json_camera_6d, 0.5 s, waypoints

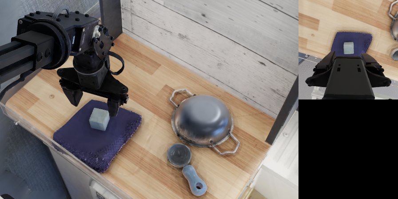R -78 3 601, -1 52 86, 95 27 -15, 54. Camera 576, 0 -55 -83
{"arm": {"position": [-0.078, 0.003, 0.601], "rotation": [0.303, -0.813, 0.497, 0.953, 0.266, -0.146], "gripper": 0.054}}

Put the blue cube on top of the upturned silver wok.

{"arm": {"position": [-0.080, 0.010, 0.611], "rotation": [0.296, -0.802, 0.519, 0.955, 0.253, -0.153], "gripper": 0.054}}
